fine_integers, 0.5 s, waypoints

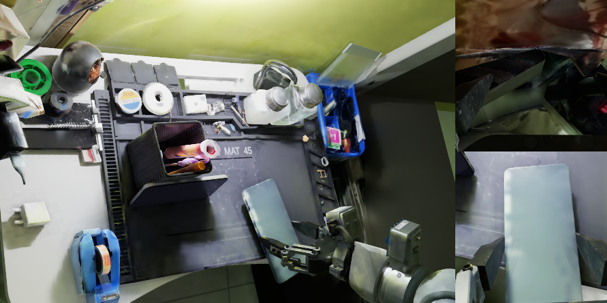R 209 -339 25, 48 19 -86, 28 -96 -6, 74. L 420 570 173, 50 -28 -82, -48 -88 1, 101. Camera 149 209 697, 23 -56 -80, -15 -83 54
20932,-33885,2490,-28857,-3858,-7774,7419,42016,57037,17261,27641,-6998,8685,10140

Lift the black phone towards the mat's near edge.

19965,-33397,1921,-29733,-2538,-7953,3368,42015,57037,17261,27641,-6998,8685,10140
